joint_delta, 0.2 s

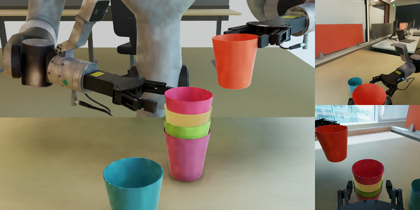R joints -19 20 -10 -112 9 2 46, 327 -1 132, 42 90 -13, 90 -43 1, 69. L joints 43 21 -25 -132 -24 7 -60, 275 149 221, 56 -81 -14, -82 -57 -1, 68. Camera 848 -1 305, -94 0 -34, 0 100 0

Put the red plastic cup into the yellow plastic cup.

R484517522475518513511500 L500500500500500500500491
